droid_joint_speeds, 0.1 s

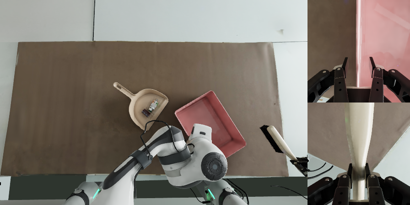R joints -35 -31 -4 -151 -12 115 -62, 254 -652 143, -16 -7 -98, 50 -87 -2, 21. L joints -46 25 -21 -97 13 127 -99, 353 -186 76, 6 -9 -99, 50 -86 11, 44. Camera 456 -1 756, 12 0 -99, -1 -100 0

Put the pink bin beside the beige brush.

[0.00, 0.00, 0.00, 0.00, 0.00, 0.00, 0.00, 1.00, 0.31, -0.44, -0.17, -0.22, -0.18, -0.04, 0.67, 0.50]
